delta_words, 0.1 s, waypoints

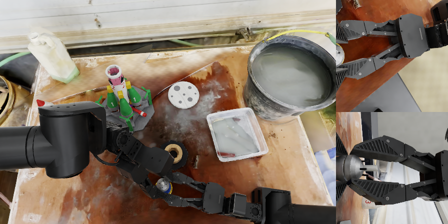R -15 679 88, -97 -2 24, 24 0 97, 35. L -10 645 85, 44 87 -23, -48 1 -88, 36. Camera 761, 0 90 44, 100 0 0

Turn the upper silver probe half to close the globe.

R right 0 tipaway 0 close 35 L left 1 down 1 cw 13 close 4
